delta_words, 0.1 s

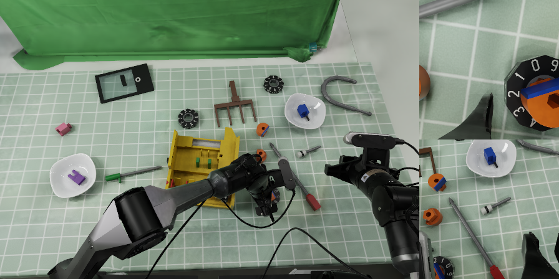R 323 656 264, 8 77 63, 100 -3 -8, 24. L 158 836 237, 32 95 6, 18 0 -98, 81. Camera 860, 0 90 44, 100 0 0

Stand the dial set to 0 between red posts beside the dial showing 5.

R right 0 tipaway 0 close 1 L right 7 down 3 tipaway 1 cw 1 tipright 1 open 1
